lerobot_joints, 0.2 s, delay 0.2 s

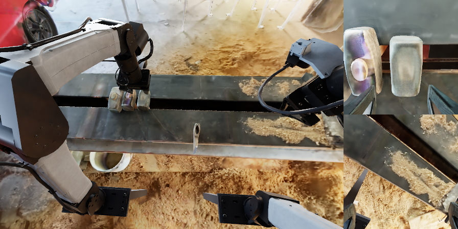R joints -8 76 92 -89 0 -45, 244 -285 267, 29 -4 -96, 57 -79 21, 98. L joints -16 113 94 -67 -2 -16, 376 148 94, 7 2 -100, 0 -100 -2, 56. Camera 51 -6 549, 45 4 -89, 5 -100 -2
{"right_j1.pos": -8.0, "right_j2.pos": 76.2, "right_j3.pos": 91.6, "right_j4.pos": -88.6, "right_j5.pos": 0.0, "right_j6.pos": -45.1, "right_grip.pos": 100, "left_j1.pos": -16.1, "left_j2.pos": 113.0, "left_j3.pos": 93.6, "left_j4.pos": -66.9, "left_j5.pos": -2.3, "left_j6.pos": -15.9, "left_grip.pos": 57}

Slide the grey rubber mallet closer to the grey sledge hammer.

{"right_j1.pos": -8.0, "right_j2.pos": 76.2, "right_j3.pos": 91.6, "right_j4.pos": -88.6, "right_j5.pos": 0.0, "right_j6.pos": -45.1, "right_grip.pos": 100, "left_j1.pos": -16.4, "left_j2.pos": 117.5, "left_j3.pos": 87.2, "left_j4.pos": -57.8, "left_j5.pos": -1.1, "left_j6.pos": -16.3, "left_grip.pos": 52}
